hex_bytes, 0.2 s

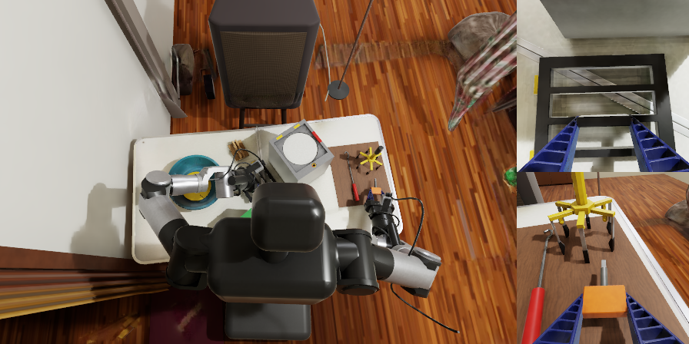R 520 1349 348, 8 37 92, 100 0 -9, 44. L -25 1357 407, 44 84 31, 56 0 -83, 54. Camera 1403, -1 95 31, 100 1 0

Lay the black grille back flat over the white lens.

800800800800800800FFF80E8057F3801810805E0E
